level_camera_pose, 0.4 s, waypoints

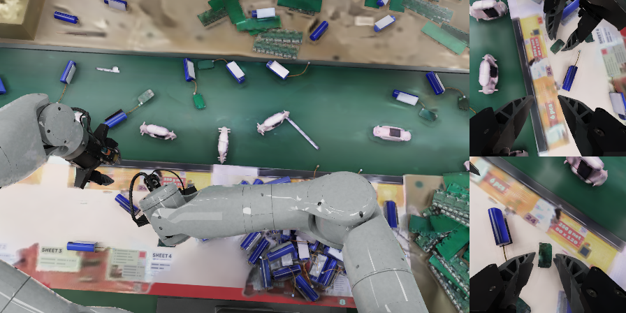R -165 1019 224, -18 94 29, 85 0 52, 37. L -285 965 295, 27 96 -8, -29 1 -96, 42. Camera 1037, 0 95 32, 100 0 0
R459755306482594529585500552037 L429741324527596492471501404042

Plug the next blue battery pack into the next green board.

L433747308523596482438501422043
